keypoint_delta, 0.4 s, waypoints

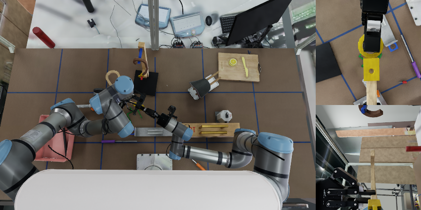R -96 1052 235, -86 -14 49, -12 99 7, 7. L -183 1033 276, -14 99 5, -43 -2 -90, 14. Camera 1460, 0 97 23, 100 0 0

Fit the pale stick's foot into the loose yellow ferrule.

R500500500499507501501494500 L511502495506500513494499487
